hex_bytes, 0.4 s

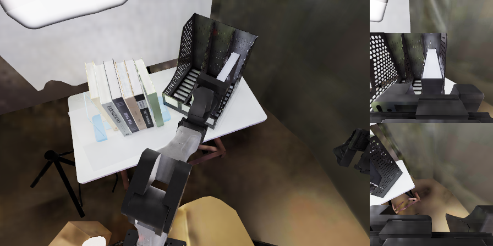R 454 525 163, 14 66 73, 98 0 -19, 73. L 122 611 429, 49 18 85, 87 0 -49, 29. Camera 744, 0 90 44, 100 0 0

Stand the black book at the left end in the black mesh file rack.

8008008008008008000247FF8098007FA80E80A512
